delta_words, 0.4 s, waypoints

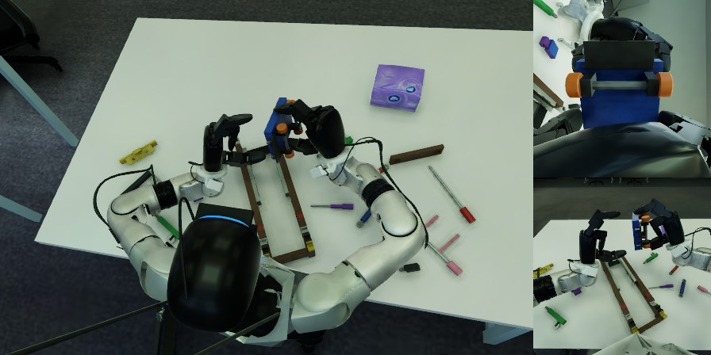R -61 673 460, -95 17 25, -11 -96 25, 75, tips -34 41 130, -35 127 124, -56 44 53. L -116 671 431, 99 -11 -2, -11 -96 27, 90, tips 34 31 120, 36 137 123, 53 40 49. Camera 902, -12 88 45, 99 14 0

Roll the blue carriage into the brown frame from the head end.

R right 0 close 44t500500500 L right 42 up 2 near 1 tipaway 1 ccw 2 tipleft 1 open 5t500501500i500499500
